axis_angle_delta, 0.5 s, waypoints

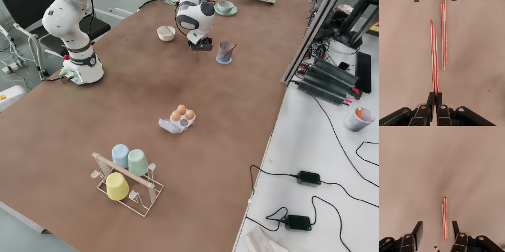R 428 -54 58, -22 36 -91, -87 -50 1, 48. L 353 80 70, 2 -1 -100, -86 -51 -1, 8. Camera 848 -1139 871, -21 54 -82, 89 44 6

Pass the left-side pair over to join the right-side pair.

right position: 0.1 0.3 0.0; rotation: 0.90 0.35 0.25 0.9; gripper: 4.8
left position: 2.8 -4.7 -1.2; rotation: 0.49 0.87 -0.01 1.8; gripper: 0.7
